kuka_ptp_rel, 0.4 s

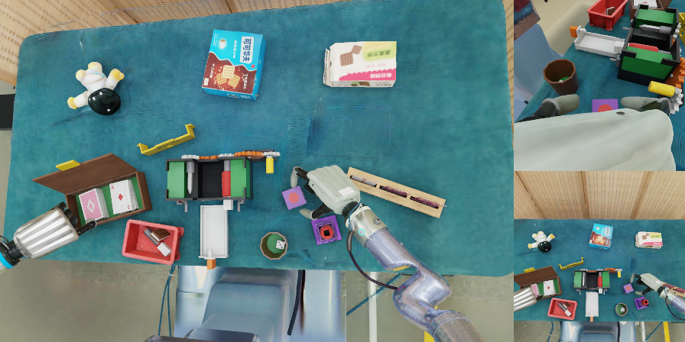R joints 27 -69 22 -85 -119 32 55, 360 -201 120, -30 76 -57, 94 35 -2, 51, tips -7 92 123, -19 142 141, -25 92 89, -46 87 89, -60 89 72. L joints -50 -53 41 -88 108 85 24, 290 326 169, -10 -2 -100, 35 -94 -1, 40, tips 26 93 116, 48 135 134, 43 85 81, 56 87 66, 71 88 55. Camera 342 -253 906, 10 19 -98, 1 -98 -19

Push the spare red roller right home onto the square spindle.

R: PTP_REL {A1 -8.32, A2 4.90, A3 -0.65, A4 -5.42, A5 -0.84, A6 5.41, A7 -1.94}
R: GRIP(46.5)
R: SET_index({index_x -0.1, index_y -1.0, index_z 0.0})
L: GRIP(45.4)
